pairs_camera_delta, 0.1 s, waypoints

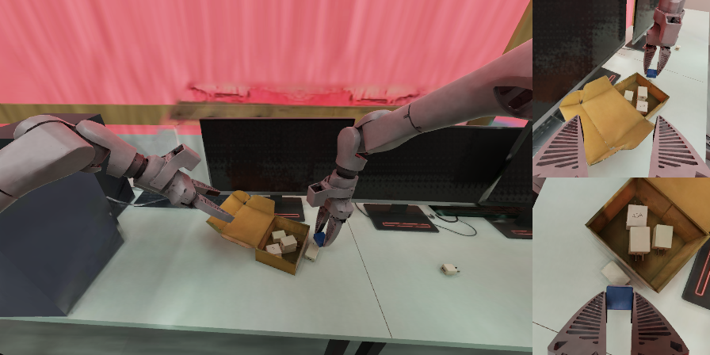R 185 196 706, -13 86 49, -31 -51 81, 43. L -128 81 633, 63 43 65, 46 48 -75, 119. Base. Camera 607, 1 -84 -54

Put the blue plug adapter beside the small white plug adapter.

R: position x=+0 y=-2 z=+0 rotation rx=+0.3 ry=+0.5 rz=+0.4 grip=-43 | L: position x=-1 y=+0 z=+1 rotation rx=+0.4 ry=-0.3 rz=-0.1 | base forward=+0 left=+0 turn_left=+0.0
